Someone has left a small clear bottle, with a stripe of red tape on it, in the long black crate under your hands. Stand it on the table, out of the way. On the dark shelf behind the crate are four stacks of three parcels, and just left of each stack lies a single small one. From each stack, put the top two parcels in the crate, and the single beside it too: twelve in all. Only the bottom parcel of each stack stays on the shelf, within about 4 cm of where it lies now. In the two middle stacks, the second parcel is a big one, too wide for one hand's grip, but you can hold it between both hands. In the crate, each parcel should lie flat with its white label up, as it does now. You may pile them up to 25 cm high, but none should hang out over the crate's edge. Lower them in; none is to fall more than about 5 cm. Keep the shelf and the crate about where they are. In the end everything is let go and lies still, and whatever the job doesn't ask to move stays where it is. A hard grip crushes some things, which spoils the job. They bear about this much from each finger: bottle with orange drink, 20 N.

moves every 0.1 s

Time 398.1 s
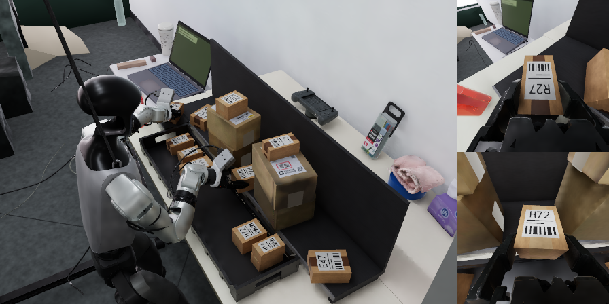C539 R514728498587538530534496406061e464720441 L448730594522552582596501473048e407709527

R500483501 L500484500
R499477502 L500476501
R498484502 L500481501
R498492501 L501490501
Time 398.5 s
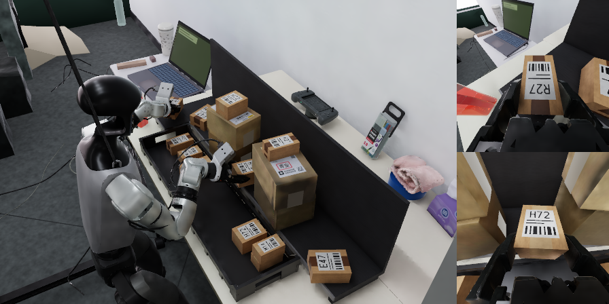C539 R514722498588538530534496406061e466718443 L448725594522552582596501474048e406708528

R498498501 L500496501
R499498502 L500497501
R499498502 L500497501
R499498502 L499497501
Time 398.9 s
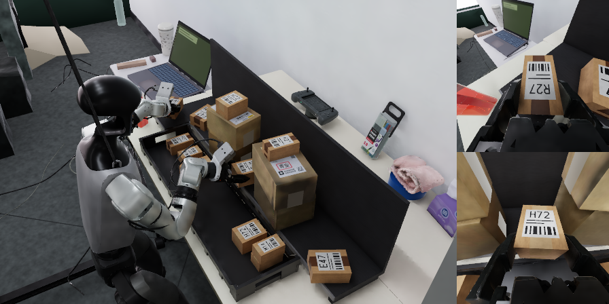C539 R514722498587538530534496406061e466718443 L448724594522552582596501474048e406707528

L500498501
hold
hold
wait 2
R493500496500497500490 L504491488500504500490
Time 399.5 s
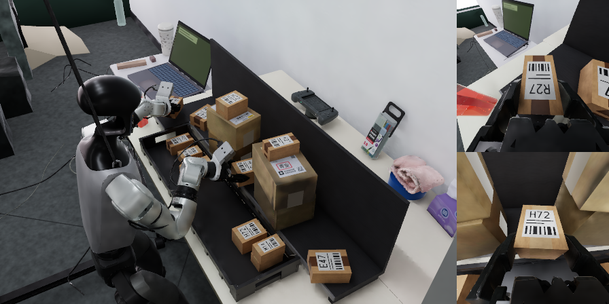C539 R513721498587538531535497406061e466718443 L448724594522552582596501473048e406707528

R486500491500494500490 L508483476500509500490
R485501490500494499490 L510480474500511499490
R483501488499492499490 L512481471500514499490
R481501485499490500490 L513483468500516500490
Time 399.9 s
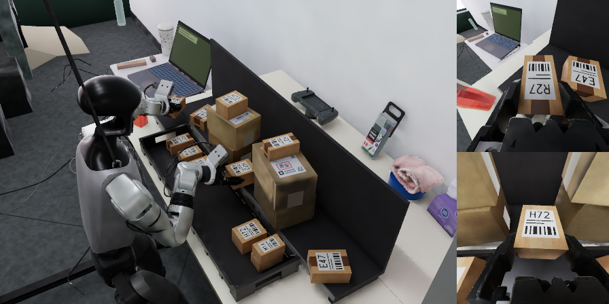C539 R509721494585537537542496409061e464721437 L452718585533552579592501460048e402707528

R486501488499492500490 L510489476500512500490
R486501488500492500490 L511492475499512500490
R485503485500492501490 L511495471499514500490
R485507478500493501490 L513498464499518500490
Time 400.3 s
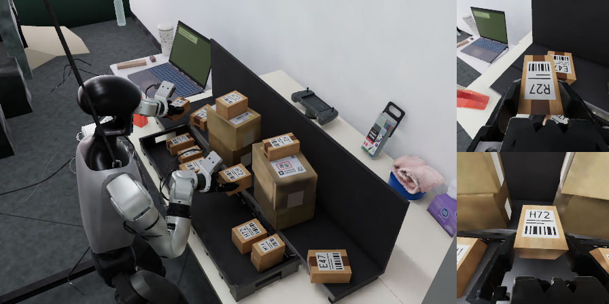C539 R504721489581537545550496413061e463722429 L455714575546552572584501446048e399707527

R486507478500494501490 L514500463500519500490
R490509476 L515505463500519499490
R493510476501499500490 L515508463500518499490
R497512477501502500490 L514512464499516499490
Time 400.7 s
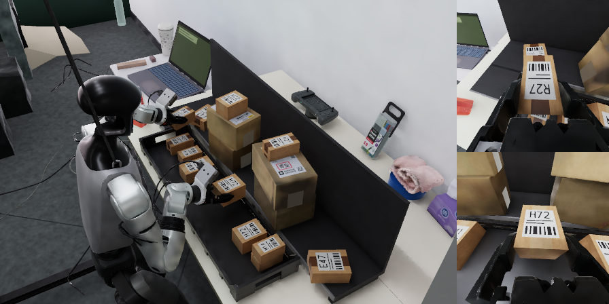C539 R500725480579538548553496415061e460722418 L460716562561552559569500428048e395708524

R502513477501505499490 L513514466500514500490
R505515478501505500490 L512518467500512500490
R507517479500505500490 L511519469500510500490
R506513486500503500490 L507514479499507499490
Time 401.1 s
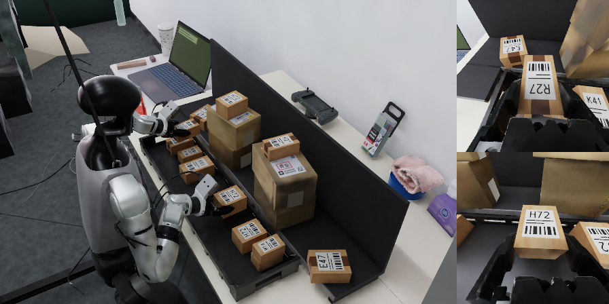C539 R501730474581538544549497413061e456721411 L464721551569552550558500418048e393711521

R507512488 L505513483500505499490
R507512489 L504513485500504500490
R507514488 L504514485500504500490
R505511490 L504512487499503500490
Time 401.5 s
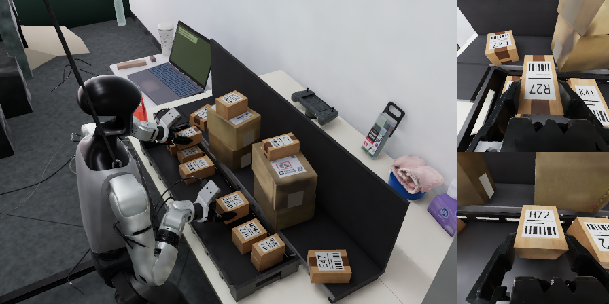C539 R503733471581538544549498413061e455721408 L466725546572552546553501415048e392712519

R504509491 L502509492
R503507493 L501508493499501500490
R503508493 L500509494
R502509493 L500510494499501500490
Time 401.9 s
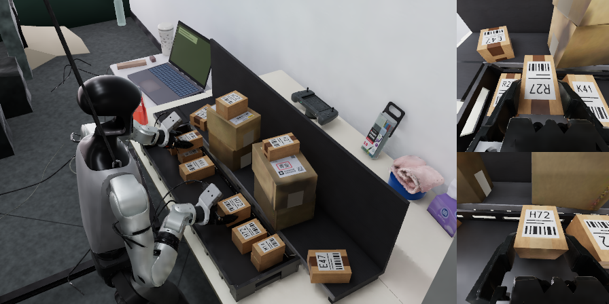C539 R504735470581537544549498413061e454720407 L466727544573552544552501414048e392713518

R502509493 L501509495
R502509493 L501510495499501499490
R502508494 L500510495
R501507494 L499507497
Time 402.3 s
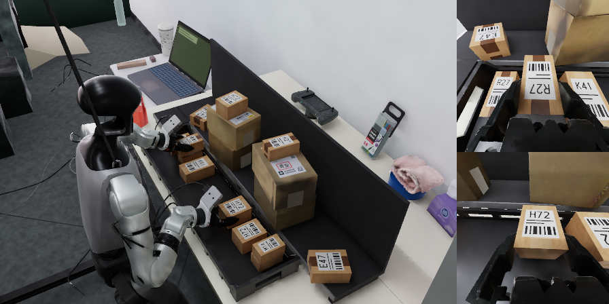C539 R505736470582537544548498412061e454720407 L467730543574552543550500414048e391714517

R500505495 L499505498
R500504495 L499504499
R500504495 L498504499
R499504495 L498504499
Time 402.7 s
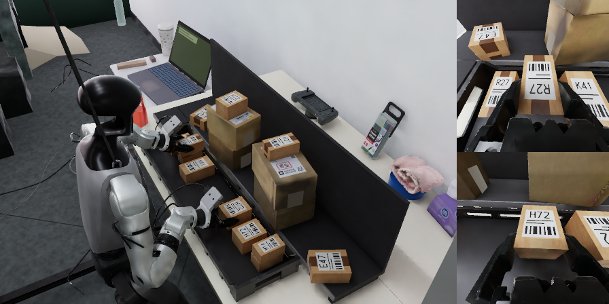C539 R505737469582538544548498412061e454720406 L467730543574552543550500414048e391714516

R500503497 L499503499
R500502498 L499502499
hold
hold
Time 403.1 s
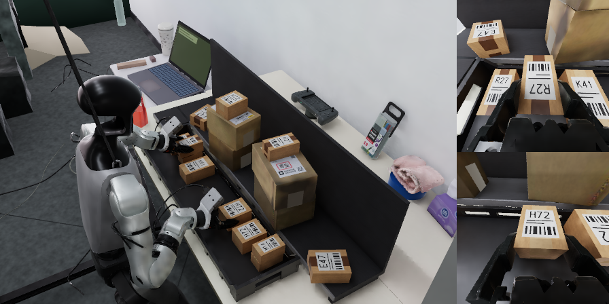C539 R505737469582538543548497412061e453720406 L466731542574552543551500414048e391714516

hold
hold
R500501500500501500514 L500500500500501500514
R500501500500501500512 L500500500500501500513
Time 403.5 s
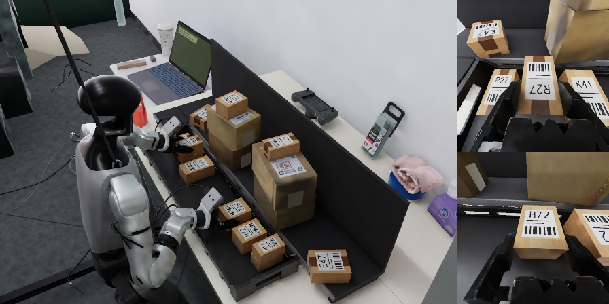C539 R505738468582538543548497412067e453720406 L467731542574552543550499414055e391714516

R500500500500500500508 L500500500500500501508
hold
hold
hold
